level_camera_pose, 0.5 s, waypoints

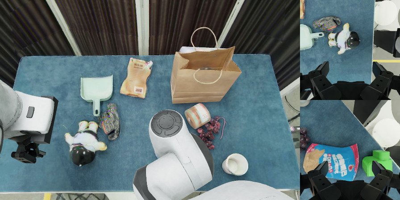R 69 769 89, 11 99 -12, -66 -2 -75, 85. L -273 550 126, 0 100 0, -3 0 -100, 85. Camera 866, -1 93 38, 100 1 0
R517692272511599488434498425085 L432637281500600500497500400085

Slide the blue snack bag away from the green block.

R536700270500600500432500426085
